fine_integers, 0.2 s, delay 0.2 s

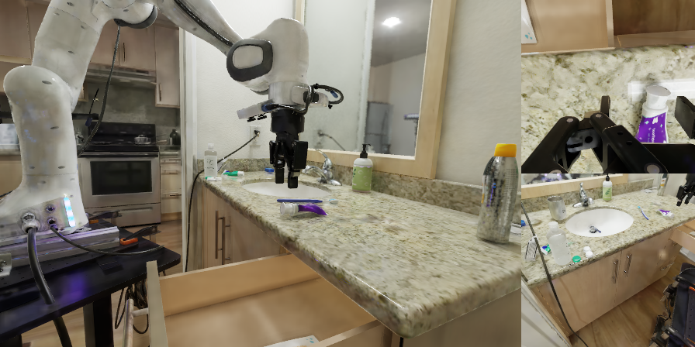R 298 -520 91, 0 -2 -100, 53 85 -1, 64. Camera -207 -820 192, 80 59 -14, 60 -80 3
29761,-51955,9142,8670,30158,-240,6400

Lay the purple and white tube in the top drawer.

35089,-51482,9456,9398,30035,-71,6437
